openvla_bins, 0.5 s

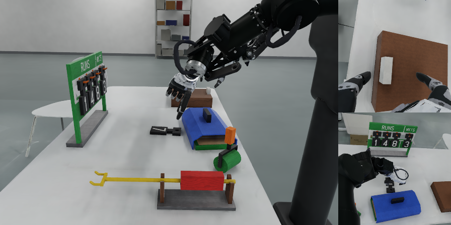R 180 -138 1146, -34 93 -12, -91 -35 -20, 64, tips 0 88 197, 0 178 207, -11 117 143, -31 122 144, -48 130 145. L 32 1 840, -13 92 37, 5 -36 93, 57, tips 26 90 198, 28 173 208, 31 119 145, 49 121 142, 66 128 140. Camera 370, 1 -93 -36

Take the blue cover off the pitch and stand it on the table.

128 128 128 128 128 128 166 128 128 128 128 128 128 128 128 128 128 128 128 128 128 128 140 108 120 151 87 76 173 128 128 128 128 128 128 128 128 128 128 128 128 128 128 128
